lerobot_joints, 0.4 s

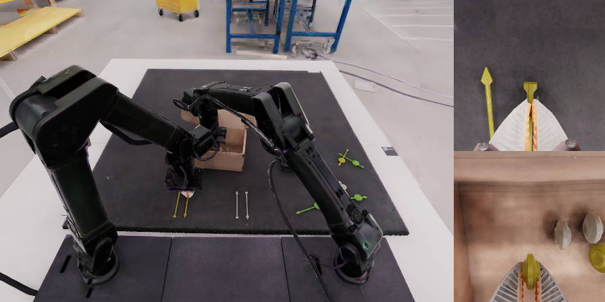R joints 47 147 127 -64 8 48, 401 49 38, 17 -3 -99, -11 -99 2, 10. L joints -39 98 46 -32 -5 -38, 225 117 23, 11 0 -99, -2 -100 0, 2. Camera -220 2 629, 72 0 -69, 0 -100 0
{"right_j1.pos": 47.0, "right_j2.pos": 147.3, "right_j3.pos": 126.9, "right_j4.pos": -64.1, "right_j5.pos": 8.1, "right_j6.pos": 47.8, "right_grip.pos": 11, "left_j1.pos": -38.7, "left_j2.pos": 98.3, "left_j3.pos": 45.8, "left_j4.pos": -32.0, "left_j5.pos": -4.7, "left_j6.pos": -38.5, "left_grip.pos": 2}

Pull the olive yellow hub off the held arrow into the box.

{"right_j1.pos": 47.0, "right_j2.pos": 147.2, "right_j3.pos": 127.1, "right_j4.pos": -64.0, "right_j5.pos": 8.3, "right_j6.pos": 47.8, "right_grip.pos": 25, "left_j1.pos": -38.7, "left_j2.pos": 98.3, "left_j3.pos": 45.8, "left_j4.pos": -32.0, "left_j5.pos": -4.8, "left_j6.pos": -38.5, "left_grip.pos": 23}
